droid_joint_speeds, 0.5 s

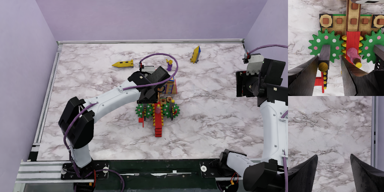R joints -14 62 65 -48 -4 -17, 280 -375 224, 70 -12 -70, 1 -99 17, 56. L joints -52 102 86 -53 -23 -46, 284 30 127, 51 -1 -86, 0 -100 1, 37. Camera -166 52 944, 50 -1 -87, -1 -100 0

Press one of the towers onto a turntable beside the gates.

[0.00, 0.00, 0.00, 0.00, 0.00, 0.00, 0.35, -0.01, 0.02, 0.25, -0.24, -0.01, 0.00, 0.57]
